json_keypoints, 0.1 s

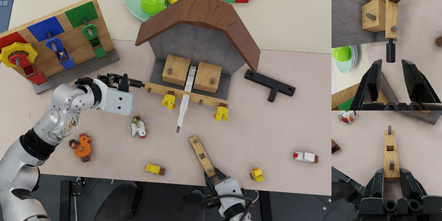R 184 -160 15, 77 45 -46, 51 -86 0, 22. L 370 67 98, 45 -50 -74, -81 13 -57, 31. Camera 141 -49 820, 24 2 -97, 7 -100 0
{"right": {"points": [91.9, -213.6, 69.8, 173.3, -141.8, 14.7, 194.5, -177.7, 14.9]}, "left": {"points": [316.2, 127.4, 186.8, 349.0, 70.7, 83.1, 390.2, 63.9, 112.4]}}

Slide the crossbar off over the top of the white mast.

{"right": {"points": [89.5, -211.7, 67.0, 175.7, -148.1, 12.1, 186.1, -165.2, 12.2]}, "left": {"points": [316.2, 127.2, 186.9, 348.7, 70.8, 82.8, 390.7, 63.9, 112.6]}}
